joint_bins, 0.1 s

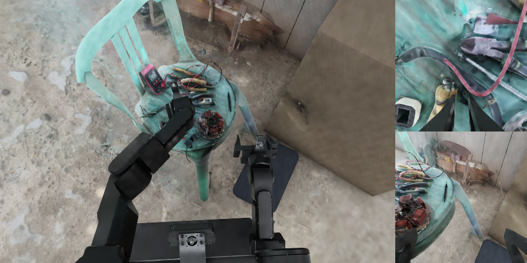R joints 3 4 -2 -114 -5 0 42, 436 -231 120, 93 -1 -36, -1 -100 -1, 99. L joints 55 2 -61 49 49 56 -68, 586 29 34, 27 7 -96, 22 -98 -1, 15. Camera 63 -8 1180, 36 -2 -93, -5 -100 1

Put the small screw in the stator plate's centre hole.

128 128 128 128 128 128 128 253 128 128 126 126 131 128 131 38
